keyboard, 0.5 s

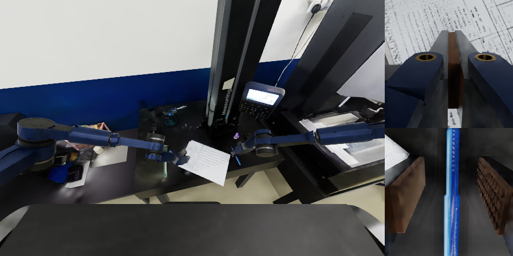R 286 756 437, -6 97 25, 98 0 20, 35. L -28 751 410, 41 81 42, 71 1 -71, 0. Base. Camera 777, 0 75 66, 100 0 0

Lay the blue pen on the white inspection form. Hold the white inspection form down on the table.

R> f2 x4 L> f4
